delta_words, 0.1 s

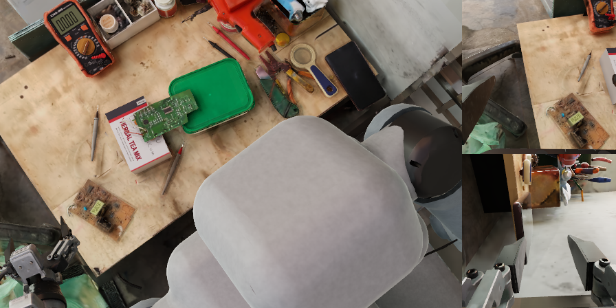R 357 1333 303, -51 0 86, 1 -100 0, 42. L -372 1109 29, -32 58 75, 92 -2 40, 101. Camera 1368, 0 99 15, 100 0 0

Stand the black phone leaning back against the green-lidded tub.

R down 14 near 2 tipright 1 open 1
